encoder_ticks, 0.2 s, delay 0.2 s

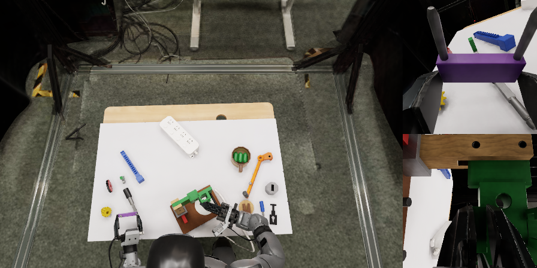R joints -22 -33 39 35 -86 -38 -57, 226 -45 135, 38 92 0, 0 0 100, 12. L joints 14 14 6 41 15 -56 21, 196 242 85, 98 18 -8, 14 -92 -37, 68. Camera 65 -42 1196, 38 0 -92, -3 -100 -1
1800,1674,2496,2448,1069,1613,1399,12,2205,2203,2116,2517,2220,1407,2290,68

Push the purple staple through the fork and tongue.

1800,1674,2496,2448,1069,1613,1399,0,2137,2250,2111,2542,2510,1394,2464,27
